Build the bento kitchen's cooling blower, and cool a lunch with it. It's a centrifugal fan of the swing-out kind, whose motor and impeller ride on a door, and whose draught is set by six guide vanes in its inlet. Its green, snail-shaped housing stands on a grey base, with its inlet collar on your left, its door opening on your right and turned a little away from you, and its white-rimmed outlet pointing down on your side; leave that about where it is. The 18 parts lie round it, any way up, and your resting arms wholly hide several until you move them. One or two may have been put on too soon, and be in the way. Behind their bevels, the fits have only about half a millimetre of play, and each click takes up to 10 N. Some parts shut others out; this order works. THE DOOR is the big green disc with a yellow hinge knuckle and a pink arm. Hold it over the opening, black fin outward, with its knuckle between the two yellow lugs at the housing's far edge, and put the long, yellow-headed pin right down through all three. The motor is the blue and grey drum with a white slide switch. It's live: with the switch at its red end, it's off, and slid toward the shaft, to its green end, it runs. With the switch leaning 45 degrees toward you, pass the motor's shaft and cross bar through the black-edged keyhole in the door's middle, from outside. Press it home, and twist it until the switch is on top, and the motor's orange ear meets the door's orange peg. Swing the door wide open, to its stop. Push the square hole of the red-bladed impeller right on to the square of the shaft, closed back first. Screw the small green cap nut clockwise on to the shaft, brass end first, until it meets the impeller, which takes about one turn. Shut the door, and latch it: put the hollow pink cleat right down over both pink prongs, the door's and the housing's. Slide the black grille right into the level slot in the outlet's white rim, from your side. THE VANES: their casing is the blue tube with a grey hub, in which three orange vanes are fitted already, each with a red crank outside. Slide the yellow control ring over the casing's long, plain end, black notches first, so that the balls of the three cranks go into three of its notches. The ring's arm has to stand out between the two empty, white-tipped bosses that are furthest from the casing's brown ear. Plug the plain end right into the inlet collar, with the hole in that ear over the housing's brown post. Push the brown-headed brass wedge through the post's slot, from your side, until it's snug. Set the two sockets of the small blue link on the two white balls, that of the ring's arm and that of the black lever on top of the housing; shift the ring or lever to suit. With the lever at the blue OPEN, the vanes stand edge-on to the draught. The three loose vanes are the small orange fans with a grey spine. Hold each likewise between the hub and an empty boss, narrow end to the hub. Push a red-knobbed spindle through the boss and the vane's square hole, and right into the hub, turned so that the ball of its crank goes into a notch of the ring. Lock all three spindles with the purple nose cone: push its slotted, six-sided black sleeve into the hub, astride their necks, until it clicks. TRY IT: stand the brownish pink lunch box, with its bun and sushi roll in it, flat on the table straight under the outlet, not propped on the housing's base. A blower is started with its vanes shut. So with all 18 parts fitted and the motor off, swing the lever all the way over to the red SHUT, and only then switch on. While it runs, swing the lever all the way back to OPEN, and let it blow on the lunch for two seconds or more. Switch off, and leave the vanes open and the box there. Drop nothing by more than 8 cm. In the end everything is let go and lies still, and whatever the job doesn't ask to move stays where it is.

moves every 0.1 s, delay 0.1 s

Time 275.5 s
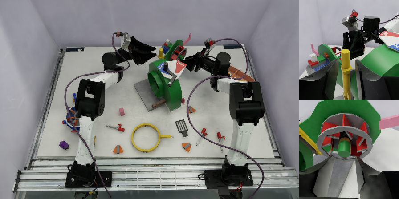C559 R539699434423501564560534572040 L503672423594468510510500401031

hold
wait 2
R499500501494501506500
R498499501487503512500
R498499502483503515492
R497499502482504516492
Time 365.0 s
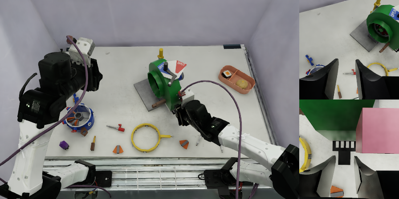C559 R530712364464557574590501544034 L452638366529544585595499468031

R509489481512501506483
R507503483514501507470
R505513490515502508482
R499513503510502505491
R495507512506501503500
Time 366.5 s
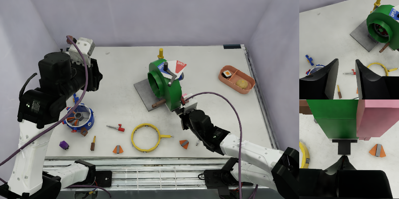C559 R530714365460543581590501543000 L452638366529544585595499468031

R495488506504500503500
R495489505504500503500
R495489505504500503500
R495489505504500503500
R496489505504500503500
R496489505504500503500
R496489504504500503500
R496490504503500503500
R500497494501499501500 L496513501497499501500
R505503484498498499500 L492527501493498503500
R507507476498494499500 L488541500490497505500
R509514470497491499500 L486546500488496505500
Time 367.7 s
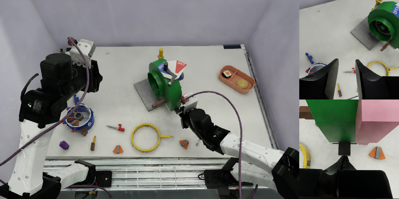C559 R529711365459540582590502544000 L451642366528548584595499469031

R512530464493488496500 L485546498488496505500
R511543464490484493514 L484544495488496505500
R508545466489481491509 L483545492488496505500
R507544469488479491508 L483545490487497505500
R506545470488478490500 L482546486487496504500
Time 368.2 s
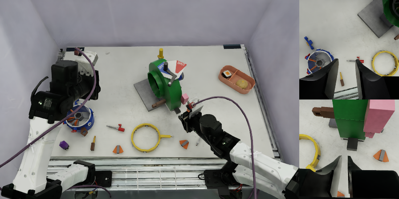C559 R530708359446532578583504556010 L445659365519562576597501475031

R504545469488477490500 L482546483486497504500
R503545467488476490500 L483547480485497504500
R502544466489475491509 L484545478485497503500
R502542465490475492509 L484545476484497503500
R501542464490475493507 L484546474484497503500
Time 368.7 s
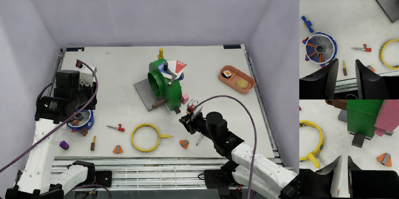C559 R530710356432534565569501572014 L438676360511574567598502481031

R500539464490475495506 L485545471484497503500
R499537465491475496506 L486544469484497502500
R499535466491475497505 L486543468483497502500
R497533466493475498506 L486543467483496501500
R496530466494475500506 L488544466483496501500
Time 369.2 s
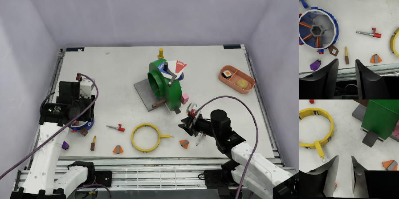C559 R529713352419534548550497587023 L432691352505584554599503487031

R496526467495476502500 L489543465483497500500
R495524469496477503507 L491542464484497500500
R494522470497477504506 L491542465484497500500
R494521471497478504500 L493542466484497500500
R492522473497481504500 L494542469485497499500
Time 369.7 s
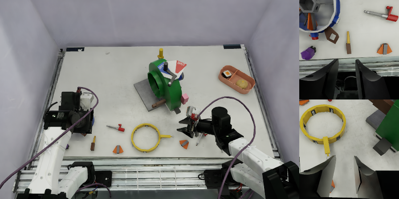C559 R526715350409529529529493596033 L428706341501592539600502492031

R491522475496484504500 L495539473487497499500
R490521477496486503500 L496535478490498499500
R491520477495488503500 L498529483492498499500
R494518478494491501500 L499519489495499499500
R494521475491492500500 L500516492496500499500
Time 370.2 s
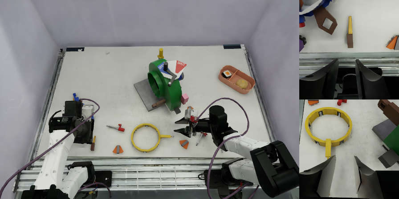C559 R522717350404522518516488598033 L426719333500597526600501496031

R494524474489493498500 L500515492496500499500
R494528473486494497500 L500516491495500499500
R495529473485496496500 L501516490495500498500
R497528475485497496500 L501514491496500499500
R498528476484498495500 L501514491496500499500
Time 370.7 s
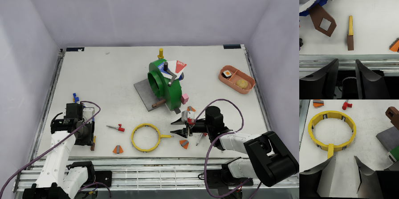C559 R518718348403520513510485598033 L425723333500597525600501497031

R500530477483499495500 L501514491495500499500
R501529477483499495500 L501512491495500499500
R503526479484500495500 L501510492496500499500
R505524479485500495500 L501508492496500499500
R506523479486500495500 L501506492496500499500
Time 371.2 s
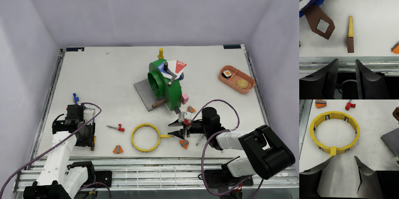C559 R516720347403521511509488599033 L425726332500597524600501497031

R507523479486500495500 L501505491496500499500
R507524478486499495500 L501505491496500499500
R507525478485499494500 L501505491496500499500
R506522480486499495500 L501505491496500499500
R505517485488500495500 L501503493497500499500
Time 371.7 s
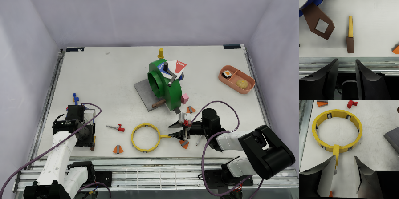C559 R516722345403522510509491599033 L425727332500597524600501497031

R504513489491500497500 L501502494
R503508493494500498500 L501501496
R502504497 L501501497
L500500498
hold
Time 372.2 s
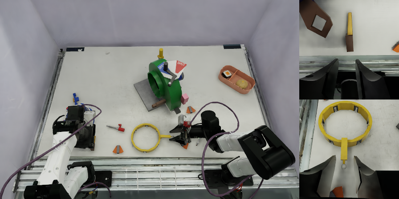C559 R517726342404526508508500600033 L425728331501598522600500497031

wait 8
R499498500
R499498501
R499498501
R499498501
R495498503 L501505503501498500500
R491498504502501501500 L501509506501497500500
R488499505 L502514507501496500500
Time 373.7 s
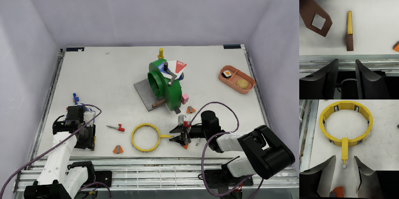C559 R517726341404526507508501600033 L425728330501598521600500497031

R486498507 L502515510502495500500
R486498510502503501500 L502514511503495500500
R485497511502503501500 L502513511504495500500
R488496513503504501500 L501508511504496501500
R488493514503504502500 L501507510503496501500
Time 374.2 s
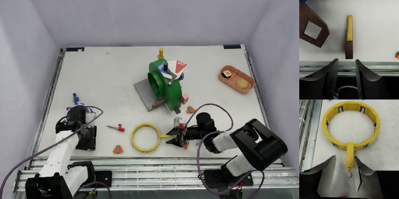C559 R513729339404527504505502600033 L426734331501598519600499501031

R488493514503504502500 L501506509503497501500
R487494513503503501500 L502508508503497501500
R489494512502503501500 L502507506502498501500
R489495512502503501500 L502507506
R490496511502503501500 L501507505
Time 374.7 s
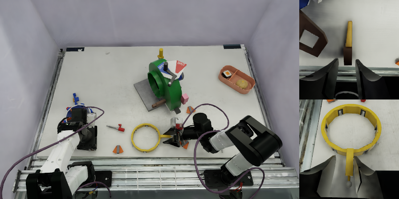C559 R510729340404526504504501600033 L426736332501598519600498504031

R490497510501503501500 L501506504501499501500
R492495510502503501500 L500504504
R494493512502504501500 L500501505
R495493512503504501500 L500500505
R495493512502503501500 L500500505
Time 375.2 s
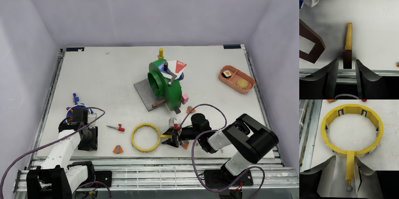C559 R508730340404527503504502600033 L426738331501598518600498504031

R495493511502503501500 L500500505
R496494509502503501500 L500500504
R499497505 L500500503
R500499502
hold
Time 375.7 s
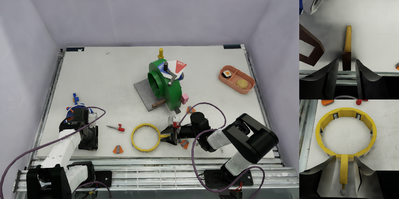C559 R507729342404526507507500600033 L427739332501598519600498504031

hold
hold
hold
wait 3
R500498500501499501467 L500500499500500500468
R500499499500499501467 L500500499500500500468
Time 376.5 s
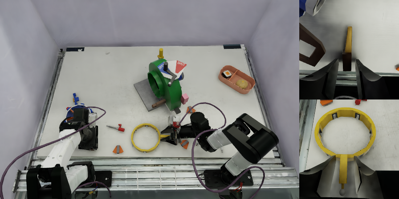C559 R507729343404526507508500600028 L427739333500598519600499505026

R500501498499499500479 L500500498499500500480
R501503497499499499489 L500500497499500500487
R501498496498499499489 L500494495498500500487
R502493496497499498489 L500488494498500500487
R501485498499499499490 L500482497
